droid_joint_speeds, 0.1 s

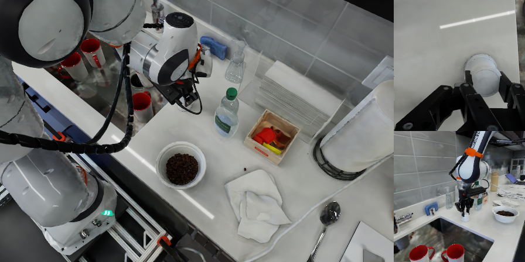R joints -3 10 6 -148 -3 158 16, 442 30 44, -1 0 -100, 17 98 0, 35. Camera 82 -335 822, 34 29 -90, 66 -75 1

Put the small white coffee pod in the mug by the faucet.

[0.00, -0.09, 0.00, -0.03, 0.03, -0.06, -0.02, 1.00]
